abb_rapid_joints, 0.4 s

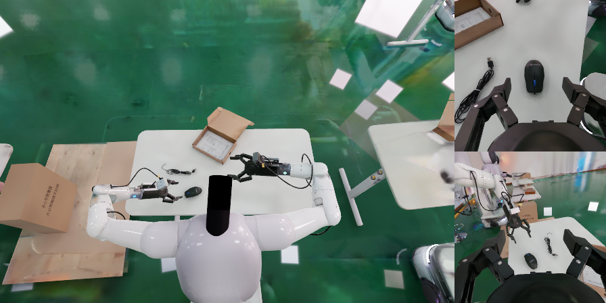R joints 62 -35 -17 73 -42 -85 10, 348 -55 375, 18 98 -12, 98 -19 -12, 95. L joints -66 29 40 -44 53 85 22, 332 228 119, 20 -76 -62, -96 -27 2, 86. Camera -131 -35 1479, 45 -2 -89, -6 -100 -1
T_ROB_R: MoveAbsJ [61.7,-35.2,-16.9,73.1,-41.8,-84.6,10.4], vmax, fine, tool0;
T_ROB_R: g_MoveTo 95.0;
T_ROB_L: MoveAbsJ [-66.0,29.3,40.2,-44.4,53.0,84.5,21.9], vmax, fine, tool0;
T_ROB_L: g_MoveTo 85.5;

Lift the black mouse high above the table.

T_ROB_L: MoveAbsJ [-65.5,30.8,43.8,-43.2,52.2,80.4,24.9], vmax, fine, tool0;
T_ROB_L: g_MoveTo 84.8;
